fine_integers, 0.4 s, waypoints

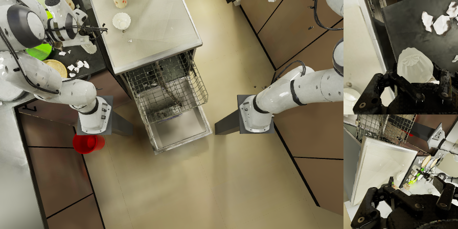R 421 -243 350, -14 74 -66, -61 46 64, 87. L 378 523 66, 0 0 -100, -15 99 0, 73. Camera -254 28 1129, 18 -1 -98, -1 -100 0
42141,-24302,34989,-9771,25540,12179,8747,37790,52316,6579,2348,-31281,51,7295

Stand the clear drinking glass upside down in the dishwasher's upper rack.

42623,-21763,34462,-10327,25029,12826,8748,37668,52319,11946,2375,-31273,47,3241
